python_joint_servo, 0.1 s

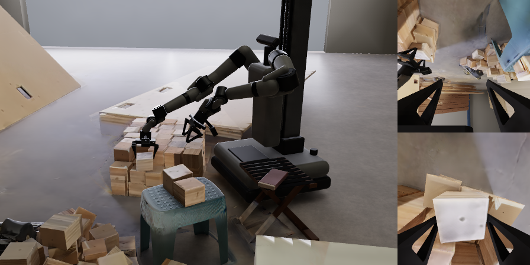R joints -48 2 -30 -34 -35 19 -62, 610 -133 214, 12 15 -98, 97 -21 9, 90. L joints -67 64 -71 -118 -73 -26 -41, 471 155 410, 60 -8 -80, 12 99 -1, 89. Camera 972 1779 1050, -31 -89 -34, -95 33 0
right.servo_j([-0.833, 0.036, -0.520, -0.588, -0.612, 0.323, -1.079])
right.gripper.move(0.090)
left.servo_j([-1.162, 1.121, -1.232, -2.061, -1.273, -0.460, -0.709])
left.gripper.move(0.089)

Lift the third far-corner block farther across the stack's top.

right.servo_j([-0.829, 0.035, -0.519, -0.589, -0.615, 0.321, -1.083])
